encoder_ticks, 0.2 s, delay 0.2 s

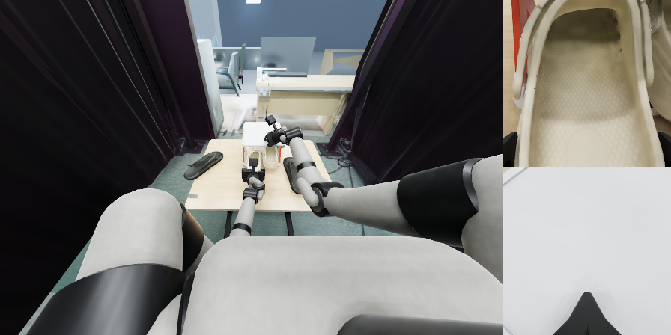R joints -21 -14 0 -75 -29 37 -43, 731 -14 185, 63 52 -57, 64 -77 0, 0. L joints 14 -10 -12 -86 -12 6 8, 621 51 58, 96 -4 -29, -4 -100 1, 78. Torso joints 538. Base. Camera 63 59 640, 70 1 -72, 1 -100 0
1806,1885,2049,1197,1713,2469,1558,0,2202,1935,1912,1064,1910,2116,2142,78,538,0,0,2048

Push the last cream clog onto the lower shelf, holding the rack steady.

1818,1891,2046,1209,1709,2481,1558,0,2147,1850,1997,1174,1842,2075,2099,39,538,0,0,2048
